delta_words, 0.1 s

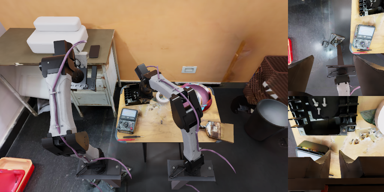R -28 823 536, -18 94 28, 98 19 1, 18. L -284 593 457, 2 88 48, 100 1 -5, 87. Camera 905, -2 82 57, 100 3 0

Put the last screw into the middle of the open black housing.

R right 53 down 6 near 52 tipnear 4 ccw 3 tipright 4 close 1 L right 0 tipaway 0
